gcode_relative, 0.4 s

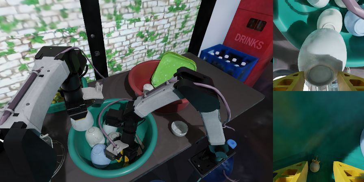R 162 44 28, -42 46 -79, 85 49 -17, 31. L 333 137 224, 11 5 -99, -99 7 -11, 40. Camera -87 117 651, 65 -36 -67, -48 -88 0

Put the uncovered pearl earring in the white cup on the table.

T1 G91 G1 X-0.1 Y-0.5 Z0.0 A0.0 B0.0 C0.4 S30.4
T2 G91 G1 X0.0 Y0.0 Z0.0 A0.0 B0.0 C0.0 S0.0
